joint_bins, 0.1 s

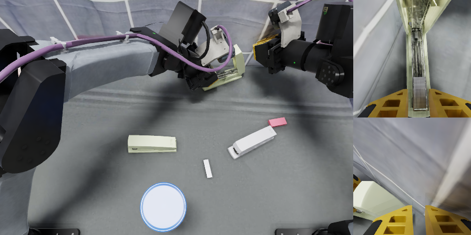R joints 5 97 53 9 -26 -17, 442 -200 120, 69 50 -52, 59 -81 -1, 8. L joints -39 131 96 -17 20 23, 409 -90 48, 24 -64 -73, -93 -36 1, 16. Camera 53 2 554, 41 0 -91, 0 -100 0

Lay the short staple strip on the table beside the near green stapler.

128 128 128 128 128 128 21 128 129 128 129 128 128 42
